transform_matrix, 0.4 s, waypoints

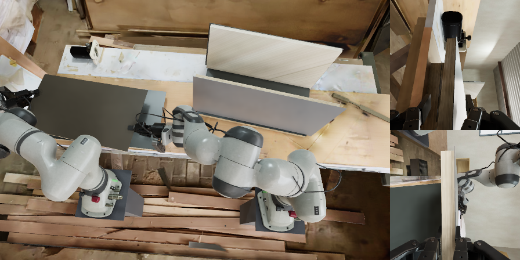R 253 299 111, 4 99 -12, 1 12 99, 20. L 444 835 41, 54 -84 2, 0 2 100, 53. Camera -193 -21 1274, 37 1 -93, 7 -100 2
right matrix: -0.999 0.009 0.035 0.253 0.036 0.124 0.992 0.299 0.005 0.992 -0.125 0.111; gripper: 0.020
left matrix: 0.839 -0.001 0.544 0.444 0.544 0.023 -0.839 0.835 -0.012 1.000 0.019 0.041; gripper: 0.053

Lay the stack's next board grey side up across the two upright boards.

right matrix: -0.999 0.011 0.035 0.253 0.036 0.118 0.992 0.300 0.007 0.993 -0.119 0.112; gripper: 0.000
left matrix: 0.840 0.000 0.543 0.444 0.543 0.022 -0.839 0.836 -0.012 1.000 0.019 0.045; gripper: 0.013
